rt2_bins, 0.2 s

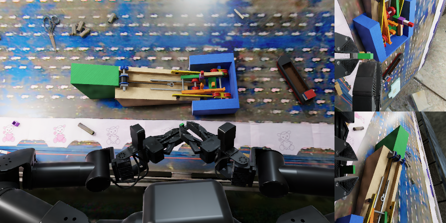R 310 -9 228, 60 64 -49, 50 -77 -40, 29. L 300 -1 182, 50 -76 -40, -59 -65 48, 9. Camera 153 -7 1102, 24 7 -97, 1 -100 -7

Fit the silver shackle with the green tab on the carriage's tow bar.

0 116 115 138 128 128 128 182 128 128 128 128 128 128 255
